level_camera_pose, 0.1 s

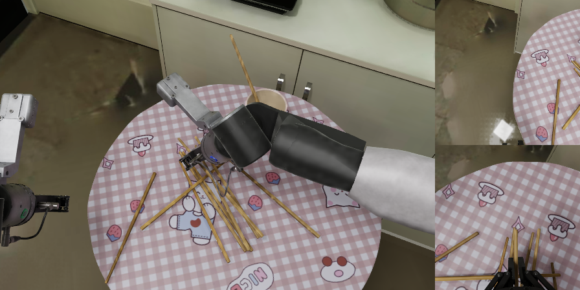R -47 760 447, -31 88 37, 77 1 64, 5. L -277 692 314, 2 91 42, 100 -1 -4, 15. Camera 823, 0 85 53, 100 0 0
R488690362469588537577501564005 L431673329502591542600499496015

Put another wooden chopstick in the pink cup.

R489676364463582544577500564000
